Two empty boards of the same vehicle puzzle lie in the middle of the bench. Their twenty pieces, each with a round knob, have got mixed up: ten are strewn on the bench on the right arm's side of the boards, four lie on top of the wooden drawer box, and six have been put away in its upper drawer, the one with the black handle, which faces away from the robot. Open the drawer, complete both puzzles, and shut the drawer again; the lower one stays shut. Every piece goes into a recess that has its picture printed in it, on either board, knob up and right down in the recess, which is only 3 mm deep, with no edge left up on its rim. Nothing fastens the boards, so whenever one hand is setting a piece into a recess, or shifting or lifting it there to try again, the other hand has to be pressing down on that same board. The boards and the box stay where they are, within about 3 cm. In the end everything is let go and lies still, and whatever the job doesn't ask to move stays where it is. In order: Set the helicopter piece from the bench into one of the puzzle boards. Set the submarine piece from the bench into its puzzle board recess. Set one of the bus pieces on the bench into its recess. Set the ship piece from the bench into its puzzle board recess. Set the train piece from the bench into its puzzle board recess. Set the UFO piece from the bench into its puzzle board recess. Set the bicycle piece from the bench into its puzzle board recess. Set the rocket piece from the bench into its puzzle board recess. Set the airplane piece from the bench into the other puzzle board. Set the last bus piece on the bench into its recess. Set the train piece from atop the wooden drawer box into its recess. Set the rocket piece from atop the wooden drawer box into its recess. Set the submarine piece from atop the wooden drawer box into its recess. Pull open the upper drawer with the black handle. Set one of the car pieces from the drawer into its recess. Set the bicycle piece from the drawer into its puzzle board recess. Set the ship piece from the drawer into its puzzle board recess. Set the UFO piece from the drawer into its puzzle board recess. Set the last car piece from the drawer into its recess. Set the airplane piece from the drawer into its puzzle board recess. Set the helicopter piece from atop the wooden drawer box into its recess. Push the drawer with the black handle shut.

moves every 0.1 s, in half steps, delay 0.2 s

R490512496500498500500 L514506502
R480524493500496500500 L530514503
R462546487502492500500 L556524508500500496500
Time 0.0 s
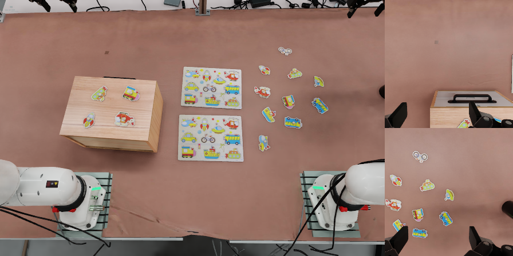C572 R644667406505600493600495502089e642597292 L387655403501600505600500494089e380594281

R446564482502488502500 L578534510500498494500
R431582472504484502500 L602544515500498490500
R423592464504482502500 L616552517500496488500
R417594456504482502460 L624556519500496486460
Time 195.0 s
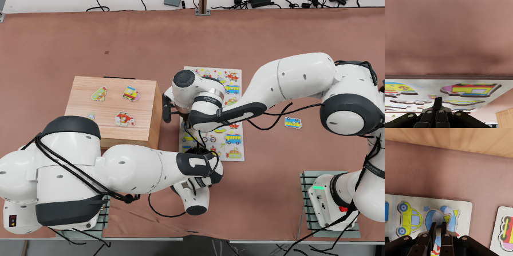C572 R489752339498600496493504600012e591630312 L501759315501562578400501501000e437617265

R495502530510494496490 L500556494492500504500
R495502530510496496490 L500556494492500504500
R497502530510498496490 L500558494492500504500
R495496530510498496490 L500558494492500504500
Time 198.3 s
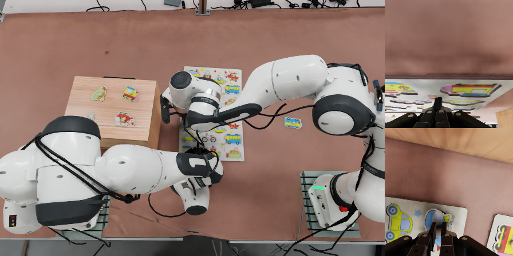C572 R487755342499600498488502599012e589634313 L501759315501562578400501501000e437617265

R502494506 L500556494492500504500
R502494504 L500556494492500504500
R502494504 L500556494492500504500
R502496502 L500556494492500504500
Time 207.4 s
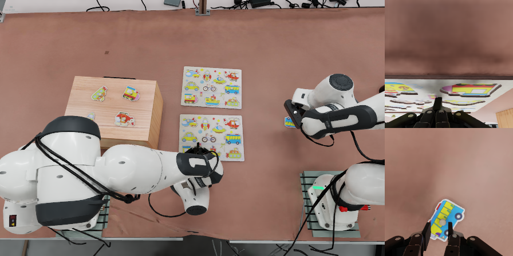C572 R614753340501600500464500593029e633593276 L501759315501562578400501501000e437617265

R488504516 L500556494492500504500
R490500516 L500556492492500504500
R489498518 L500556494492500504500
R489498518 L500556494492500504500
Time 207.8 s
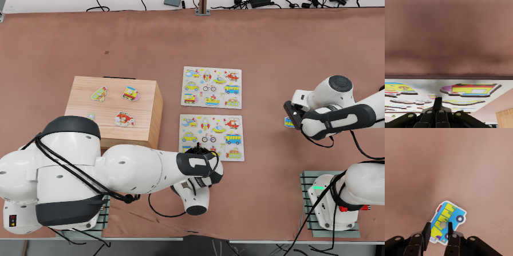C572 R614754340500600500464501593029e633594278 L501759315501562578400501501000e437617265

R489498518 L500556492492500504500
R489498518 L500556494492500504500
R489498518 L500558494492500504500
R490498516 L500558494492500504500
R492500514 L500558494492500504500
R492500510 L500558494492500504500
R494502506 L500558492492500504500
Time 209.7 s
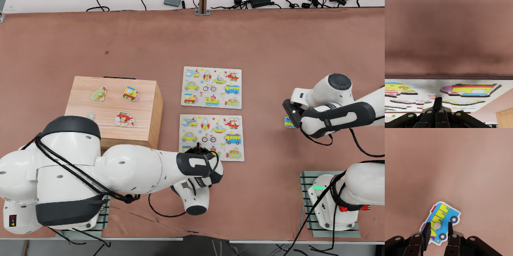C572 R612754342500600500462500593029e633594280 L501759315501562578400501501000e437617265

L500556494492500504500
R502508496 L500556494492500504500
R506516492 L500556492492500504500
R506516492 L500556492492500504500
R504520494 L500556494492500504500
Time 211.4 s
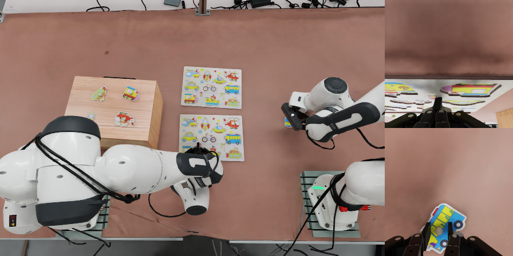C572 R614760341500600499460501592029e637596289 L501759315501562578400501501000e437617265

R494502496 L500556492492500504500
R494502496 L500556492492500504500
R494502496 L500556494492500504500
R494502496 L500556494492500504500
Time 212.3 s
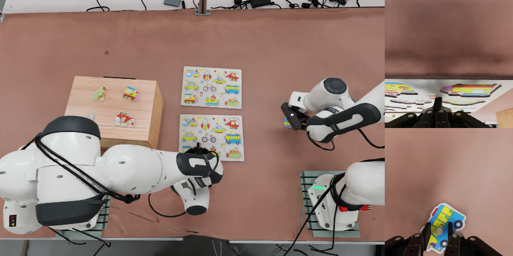C572 R613760341501600500462500592029e637596290 L501759315501562578400501501000e437617265

R500502496 L500558492492500504500
R502502496 L500558492492500504500
R502502496 L500556494492500504500
R502502496 L500556492492500504500
R502502496 L500556494492500504500
R502502496 L500556492492500504500
R502502496 L500556492492500504500
R502502496500500502471 L500556492492500504500
R502502496500500502471 L500556492492500504500
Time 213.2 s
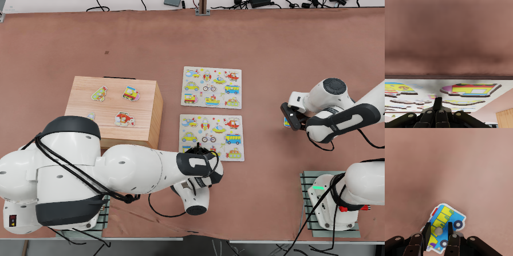C572 R613760341500600500462500593029e636596290 L501759315501562578400501501000e437617265

R502502496500500502471 L500556494492500504500
R502502492498500500487 L500556492492500504500
R504502492498500500488 L500556492492500504500
R504502492498500500488 L500556494492500504500
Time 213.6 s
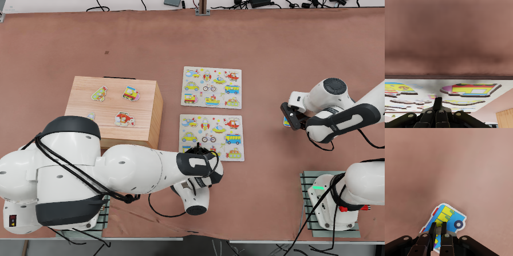C572 R612760342500600501462499593012e636596290 L501759315501562578400501501000e437617265

R504502492 L500556492492500504500
R504502492 L500558492492500504500
R504502492 L500558492492500504500
R504502492 L500558492492500504500
R504502492 L500556492492500504500
R504502492 L500556494492500504500
R504502492 L500556492492500504500
R504502492 L500556492492500504500
R504502492 L500556492492500504500
R504502492 L500556494492500504500
R504502492 L500556492492500504500
R504502492 L500556492492500504500
R504486492 L500556492492500504500
R504470492 L500556492492500504500
R500450492498518500490 L500556492492500504500
R498430492500534496490 L500556492492500504500
R484416496504556494490 L500556492492500504500
R470406495506572492490 L500556492492500504500
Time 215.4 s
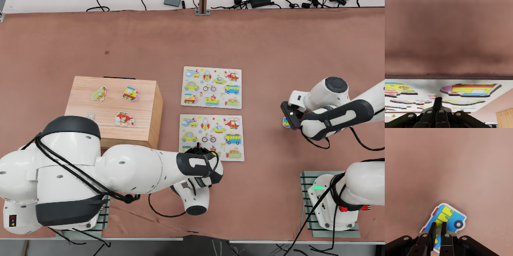C572 R611759340497600497472502596012e634595285 L501759315501562578400501501000e437617265

R446418488506584492490 L500556492492500504500
R430432484506588492490 L500556492492500504500
R422450484506590494490 L500556492492500504500
R416464484504592496490 L500558492492500504500
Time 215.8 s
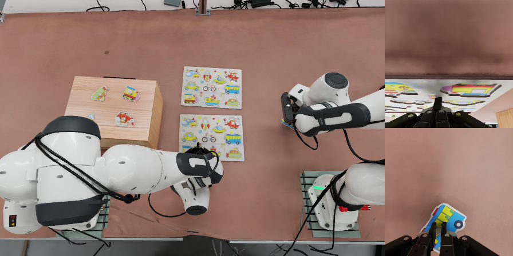C572 R604750338499600498511502599012e630593273 L501759315501562578400501501000e437617265

R414472486504594498490 L500558492492500504500
R410476487502594498490 L500556492492500504500
R410478489502594500490 L500556492492500504500
R410480491500594500490 L500556492492500504500
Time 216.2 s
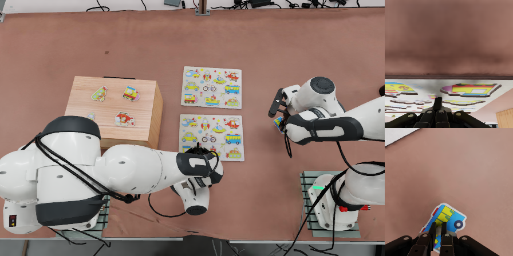C572 R593748334500600500551500586012e628593268 L501759315501562578400501501000e437617265

R410482491500594500490 L500556492492500504500
R406486491498594500490 L500556492492500504500
R404488491498592500490 L500556492492500504500
R404488491498592500490 L500556492492500504500
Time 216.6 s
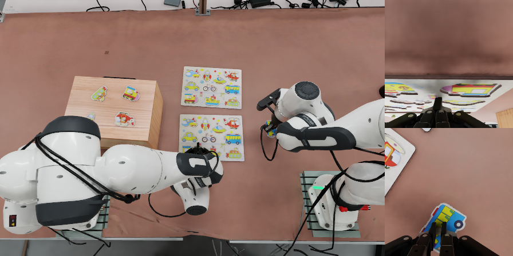C572 R579747329501600501589499546012e625594267 L501759315501562578400501501000e437617265

R404490491498592502490 L500556492492500504500
R404490491496592502490 L500556492492500504500
R404490491496594502490 L500556494492500504500
R402490491496594502490 L500556492492500504500
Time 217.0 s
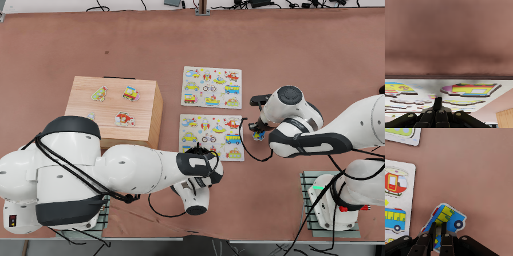C572 R566747326501600502600499500012e624594274 L501759315501562578400501501000e437617265

R398494489496598502490e515522606 L500556492492500504500
R394498487496600502490e499528598 L500556492492500504500
R402506487496594500490 L500556492492500504500
R410514489498586498490 L500558492492500504500
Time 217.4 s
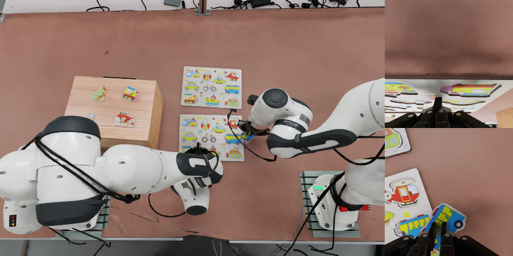C572 R554747323500600500590500456012e626597285 L501759315501562578400501501000e437617265

R432520498498572498490 L500558492492500504500
R450524507500560498490 L500558492492500504500
R468522517502546496490 L500556494492500504500
R477520521502536498490 L500556492492500504500
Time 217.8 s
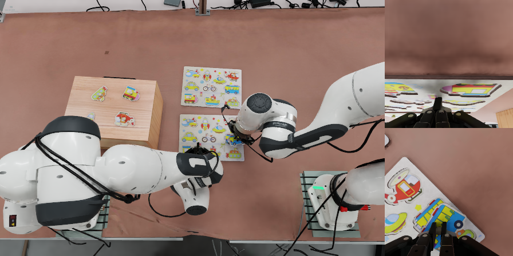C572 R544751318499600497564498424012e623601295 L501759315501562578400501501000e437617265

R481516523504522498490 L500556492492500504500
R483510524504512500490 L500556492492500504500
R483504524506506500490 L500556492492500504500
R483500524506502502490 L500556492492500504500
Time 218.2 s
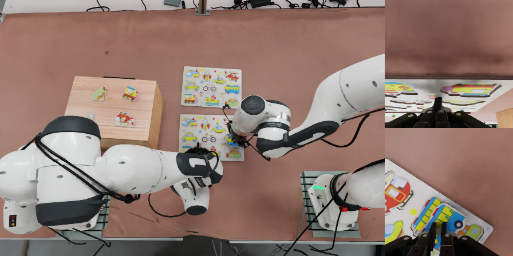C572 R543756318501600496553496415012e620604300 L501759315501562578400501501000e437617265

R483494524506502502490 L500556492492500504500
R483490524506500502490 L500556492492500504500
R483488524508500502490 L500556492492500504500
R483486524508500502490 L500556494492500504500
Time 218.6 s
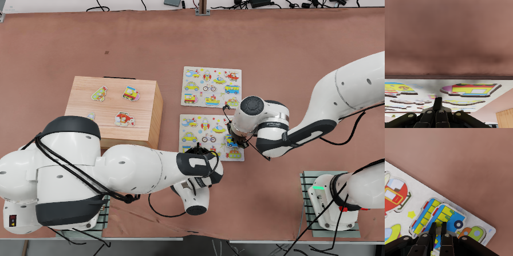C572 R543757318501600496552496415012e619605302 L501759315501562578400501501000e437617265

R483486522508502502490 L500556492492500504500
R485486522506502500490 L500556492492500504500
R485486522506502500490 L500556492492500504500
R485486522506500500490 L500556492492500504500
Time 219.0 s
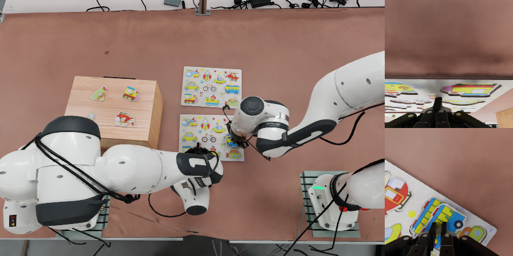C572 R543757318501600496552496415012e619605302 L501759315501562578400501501000e437617265

R485486522506500500490 L500558492492500504500
R485486522506500500490 L500558492492500504500
R485486522506500500490 L500558492492500504500
R485486522506500500490 L500556492492500504500
R489488520506500500490 L500556492492500504500
R496492514 L500556492492500504500
R502496508 L500556492492500504500
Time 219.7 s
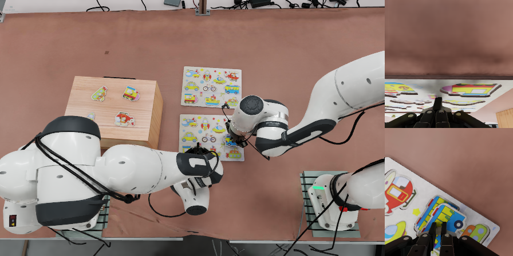C572 R541756319500600497552498415012e619605302 L501759315501562578400501501000e437617265

R506498504 L500556492492500504500
R506498504 L500556492492500504500
R506498504 L500556492492500504500
R504498504 L500556492492500504500
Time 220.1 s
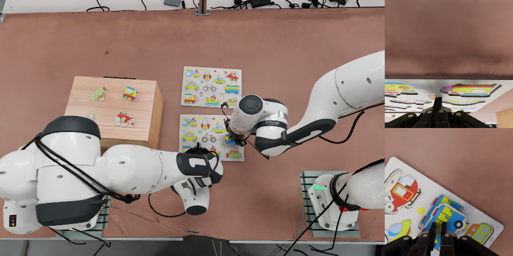C572 R540756320499600498552499415012e619605302 L501759315501562578400501501000e437617265

R504498504 L500556492492500504500
R504498502 L500556492492500504500
R504498502 L500556492492500504500
R504498502 L500556492492500504500
R504498502 L500556492492500504500
R504498504 L500556492492500504500
R504498504 L500558492492500504500
R504498502 L500558492492500504500
R504498502 L500558492492500504500
L500556492492500504500
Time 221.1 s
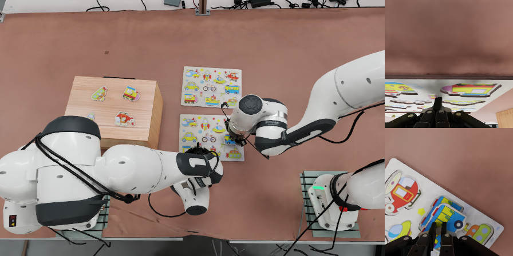C572 R541756321500600499552499415012e619605302 L501759315501562578400501501000e437617265

L500556492492500504500
L500556492492500504500
L500556492492500504500
L500556492492500504500
L500556492492500504500
L500556492492500504500
L500556492492500504500
L500556492492500504500
L500556492492500504500
L500556492492500504500
L500558492492500504500
L500558492492500504500
L500558492492500504500
R506504506 L500556492492500504500
R508508510502500498490 L500556492492500504500
R508508510 L500556492492500504500
R504512504 L500556492492498504500
R500514498 L500556492492500504500
R496514496 L500556492492500504500
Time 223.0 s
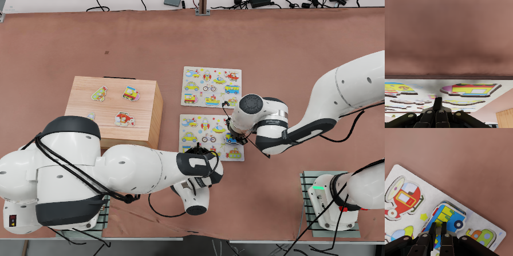C572 R542756323501600500552500415012e619605302 L501759315501562578400501501000e437617265

R494512494 L500556492492500504500
R494512494 L500556492492500504500
R492512494 L500558492492500504500
R492512494 L500558492492500504500
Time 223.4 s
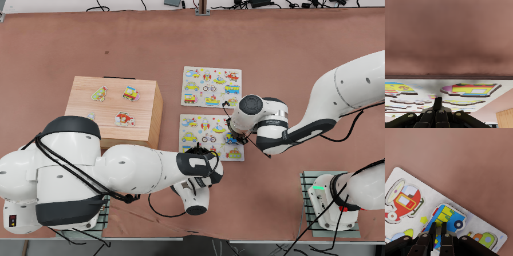C572 R543757323502600501552500415012e619605301 L501759315501562578400501501000e437617265

R492514494 L500558492492500504500
R492514492 L500558492492500504500
R492514492 L500556492492500504500
R490514492 L500556492492500504500
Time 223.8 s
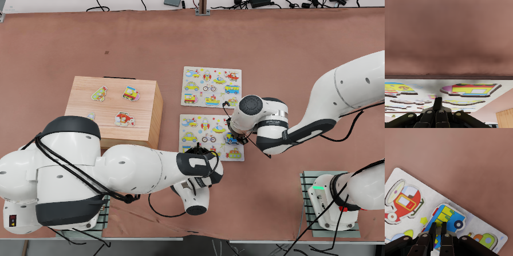C572 R543757323502600501552500415012e618605301 L501759315501562578400501501000e437617265

R490514492 L500556492492500504500
R490516492 L500556492492500504500
R490516492 L500556492492500504500
R490516492 L500556492492500504500
R490518490496500504490 L500556492492500504500
R488518490494500504490 L500556492492500504500
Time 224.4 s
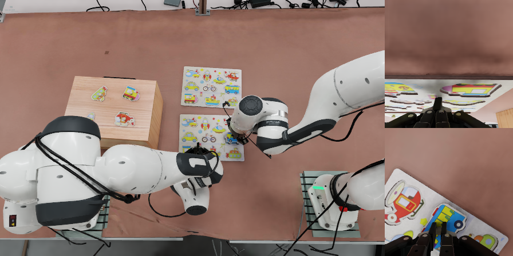C572 R543757324502600502552500415012e618605302 L501759315501562578400501501000e437617265

R488518490494500504490 L500556492492500504500
R486518492496500504490 L500556492492498504500
R486516494496500504490 L500556492492498504500
R486514494496500504490 L500556492492498504500
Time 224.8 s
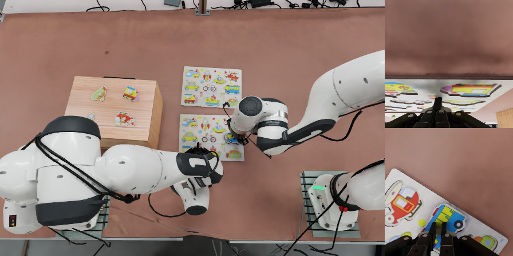C572 R544758323503600501552500415012e618605302 L501759315501562578400501501000e437617265

R484512494496500506490 L500556492492500504500
R484510496496500506490 L500558492492500504500
R484510496496500506490 L500558492492500504500
R486512496496500504490 L500558492492500504500
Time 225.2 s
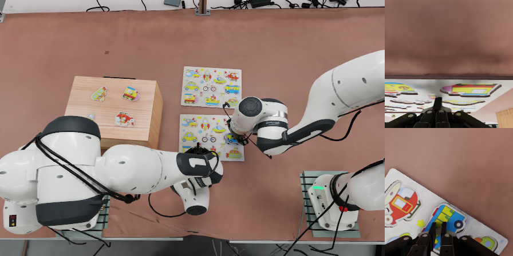C572 R543758323503600502552500415012e618606302 L501759315501562578400501501000e437617265

R486512494496500504490 L500558492492500504500
R486512494496500504490 L500558492492500504500
R486510494496500504490 L500558492492500504500
R486510494496500504490 L500558492492500504500
R486510496496500504490 L500558492492500504500
R486510496496500504490 L500558492492500504500
R486510496496500504490 L500558492492500504500
R486510496496500504490 L500558492492500504500
R486510496496500504490 L500558492492500504500
R486510496 L500558492492500504500
R490508496 L500556492492500504500
R494506498 L500556492492500504500
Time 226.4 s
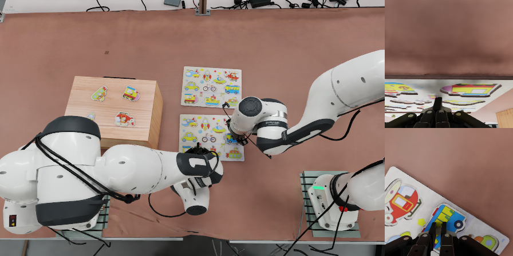C572 R542759323502600501552500415012e617606303 L501759315501562578400501501000e437617265

L500556492492500504500
L500556492492500504500
L500558492492500504500
L500558492492500504500
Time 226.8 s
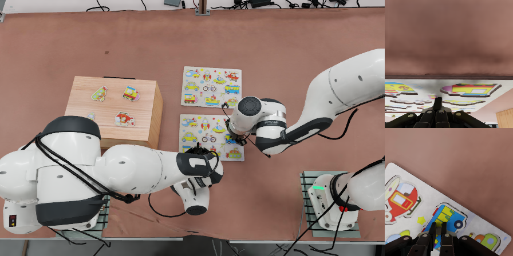C572 R542760322501600500552499415012e617607304 L501759315501562579400501501000e437617265

R500500500500500500517 L500558492492500504500
R500500498500500500517 L500558492492500504500
R500500498500500500517 L500556492492500504500
R500500500500500500509 L500556492492500504500
L500556492492500504500
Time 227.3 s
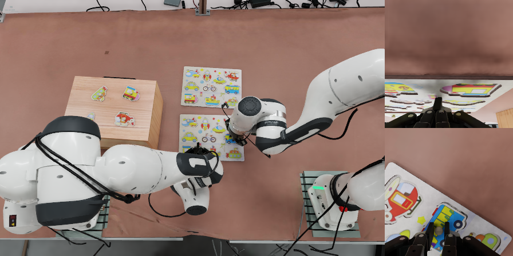C572 R542760322501600500552499415029e617607304 L501759315501562579400501501000e437617265

L500556492492500504500
L500556492492500504500
L500556492492500504500
L500556492492500504500
L500556492492500504500
L500556492492500504500
L500556492492500504500
L500556492492500504500
L500556492492500504500
L500556492492500504500
L500558492492500504500
L500558492492500504500
L500558492492500504500
L500558492492500504500
R500486500 L500540492492498502500
R500472500 L500524492490498502500
R500448500488496514500 L498496494484494496500
R504428502475490525500 L494466494478488491500
R515418524465484539500 L486426498470482485500
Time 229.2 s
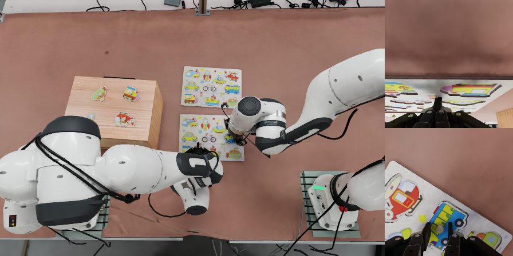C572 R540758322499600498552499414029e620606305 L501759315501562578400501501000e436616265

R531436533475486533500 L482428501476484489500
R535442543469486539500 L470404503472486487500
R527462547461482549471 L456392503470484487529
R512470554450478561471 L448380503466482487529
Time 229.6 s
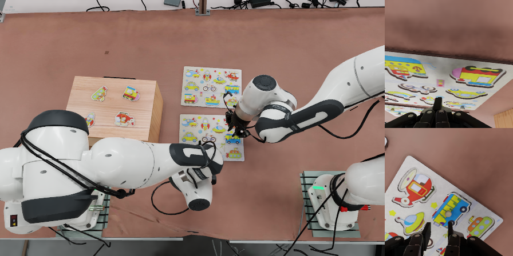C572 R541747328483597483557496418029e634606308 L503750316501568573401510492000e429610267

R500486560446480567472e674644639 L444368506464480485528
R484494562446484571487e662672637 L444362508464480485514
R473504545452486565500 L442362508466480483500
R469512531458488557500 L444366508466480483500
